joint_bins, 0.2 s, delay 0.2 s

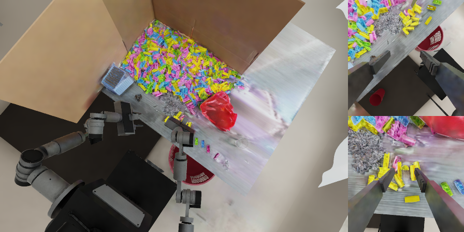R joints 158 -117 -106 -35 -5 86 28, 543 -12 64, 38 3 -93, 5 -100 -1, 40. L joints -121 -94 129 -129 -23 128 -14, 405 189 179, 29 -29 -91, -71 -71 0, 60. Camera 391 -46 1232, 13 9 -99, 57 -82 0

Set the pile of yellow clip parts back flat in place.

129 128 129 131 128 126 128 107 128 128 128 128 128 128 128 167
